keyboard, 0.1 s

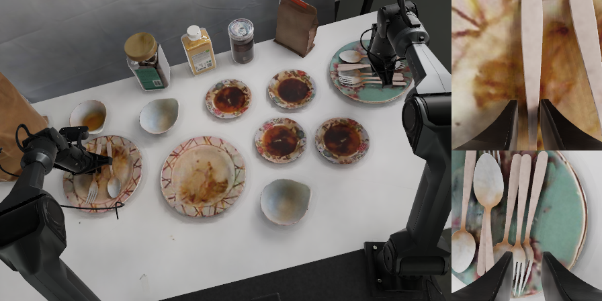R 304 734 565, 12 97 22, 4 22 -97, 23. L -476 820 354, 1 99 12, 100 -1 1, 16. Camera 838, -11 90 43, 99 12 0

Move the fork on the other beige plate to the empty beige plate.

L> r1 x16
